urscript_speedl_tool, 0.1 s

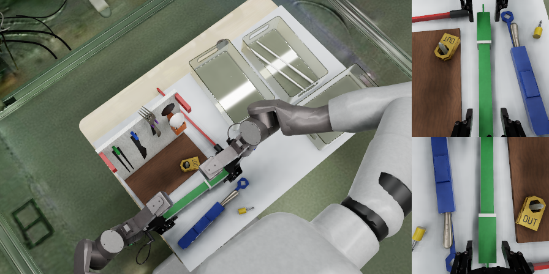R 46 1155 261, -33 91 -25, -61 0 79, 44. L -108 1155 143, 52 76 39, 61 -1 -79, 43. Camera 1206, 0 95 31, 100 0 0

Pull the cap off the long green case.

speedl(in_tool([-0.007, -0.001, 0.018, 0.00, 0.00, 0.00]), a=5) # right
rq_move(92) # right
speedl(in_tool([-0.012, 0.003, 0.016, 0.00, 0.00, 0.00]), a=5) # left
rq_move(93) # left
